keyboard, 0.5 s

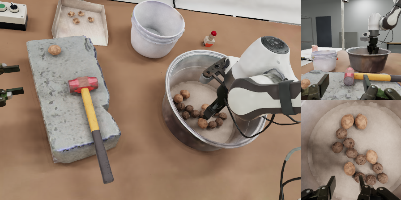R 409 749 453, 0 100 1, 73 -1 68, 47. L -181 654 419, 94 1 35, 35 0 -94, 66. Camera 847, 22 83 52, 97 -25 0

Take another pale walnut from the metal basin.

R> f3 x1 L> d1 s1
